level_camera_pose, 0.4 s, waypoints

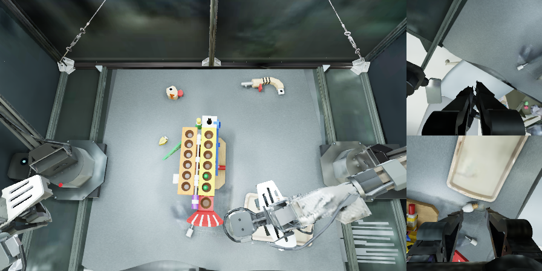R 161 677 0, -11 99 -4, 25 -1 -97, 31. L -327 513 -8, 18 95 -25, 82 0 57, 0. Camera 828, 0 95 32, 100 0 0
R540669250489599496525499403031 L418628248518595475582500557000

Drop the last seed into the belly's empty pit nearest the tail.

R572692246499600500542500409031
